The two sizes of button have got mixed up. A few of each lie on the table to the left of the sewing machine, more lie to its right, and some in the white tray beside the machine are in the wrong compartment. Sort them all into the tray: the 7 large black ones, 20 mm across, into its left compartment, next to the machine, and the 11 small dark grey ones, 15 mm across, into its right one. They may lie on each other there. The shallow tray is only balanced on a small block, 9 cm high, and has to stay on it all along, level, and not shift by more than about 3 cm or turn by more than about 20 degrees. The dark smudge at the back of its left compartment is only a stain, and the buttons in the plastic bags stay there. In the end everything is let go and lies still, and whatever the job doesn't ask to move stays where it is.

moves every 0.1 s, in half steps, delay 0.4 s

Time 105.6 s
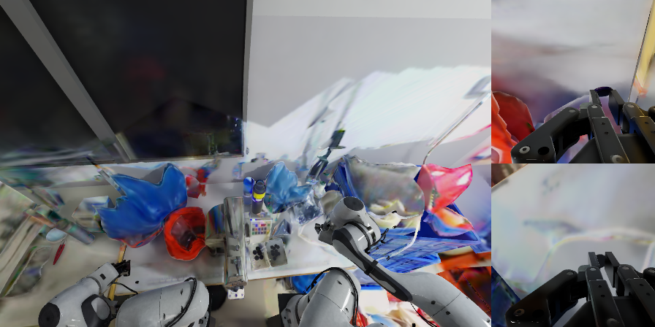C550 R610749342500600500407500537014e645661229 L377748309502581559400500503017e449667183

hold
hold
hold
hold
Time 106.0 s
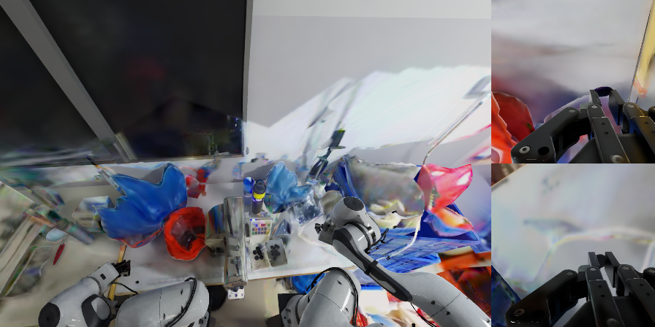C550 R610749342500600500407500537014e645662229 L377748309502581559400500503017e449667183

hold
L504480503488500500490
L505460504478500501490
L512430509464500502490
L517418509457500501490
L534396508450500501490
L550380511447500500490e444434536
L574380509456500500490e452452529
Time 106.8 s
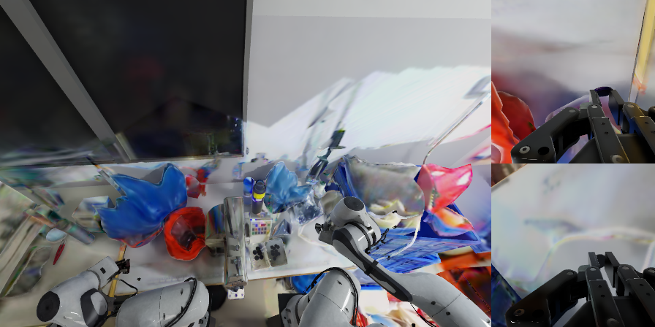C550 R610749342500600500407500537014e645662229 L378741309501588548400499503017e446660185

L587388511465500499490
L603412504481498499490
L610422500488498500490
L622432500
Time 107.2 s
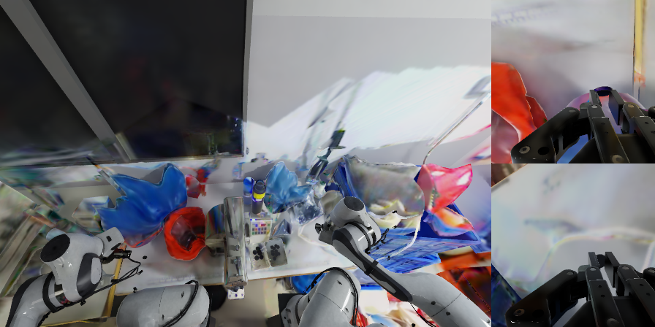C550 R610749342500600500407500537014e645662229 L388719311500599514400499504017e438648191

L625436501495500498490e475520496
L626436503e462508506
L624434504
L621432503
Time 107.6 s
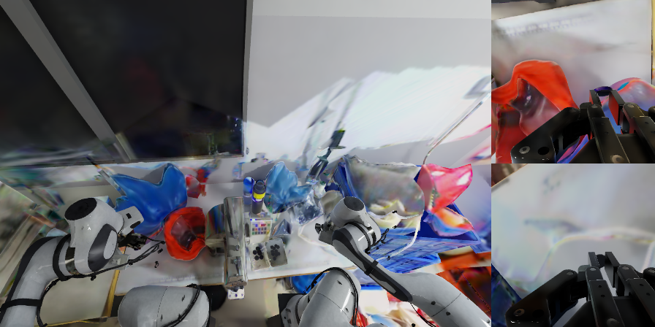C550 R610749342500600500407500537014e645662229 L410702312500600504400500503017e433645193

L622436500496500500490
L625442501
L628446503
L630456502497500502490
